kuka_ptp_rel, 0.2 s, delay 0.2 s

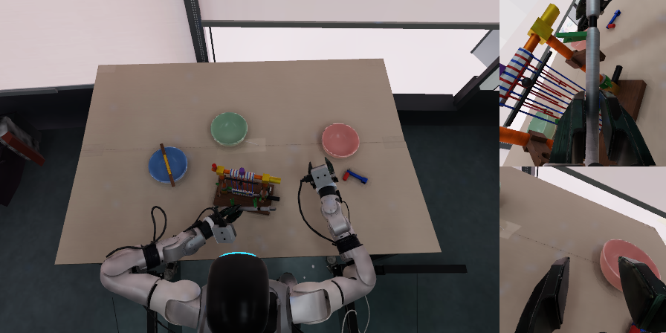R joints -30 -56 20 -2 44 19 -13, 410 -230 128, 96 11 -24, 18 -93 32, 42. L joints -55 82 -71 -43 -22 6 15, 258 19 146, 56 -80 -23, -66 -26 -71, 12. Camera -1 -8 1077, 39 -1 -92, -1 -100 0

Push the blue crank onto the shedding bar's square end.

R: PTP_REL {A1 0.95, A2 2.92, A3 -1.87, A4 1.57, A5 2.85, A6 1.44, A7 -5.02}
L: PTP_REL {A1 2.33, A2 -3.08, A3 0.94, A4 -2.02, A5 9.13, A6 7.69, A7 0.72}
L: GRIP(0.0)
